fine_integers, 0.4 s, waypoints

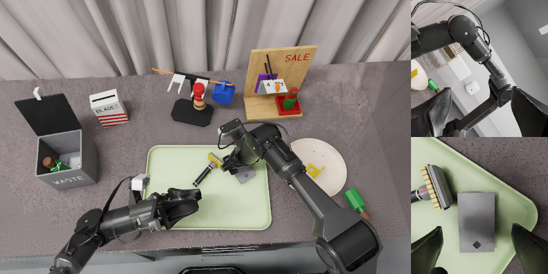R 341 -108 72, 19 11 -97, 50 -87 0, 77. L 172 22 253, 18 -97 18, -56 5 83, 69. Camera 17 -8 848, 46 0 -89, -3 -100 -2
34097,-10848,7222,-29616,-7900,-3344,7738,17223,2194,25310,13891,-2731,6318,6910

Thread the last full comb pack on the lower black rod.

34698,-10315,2024,-29814,-8008,-2465,7854,17229,2189,25296,13902,-2750,6318,7042
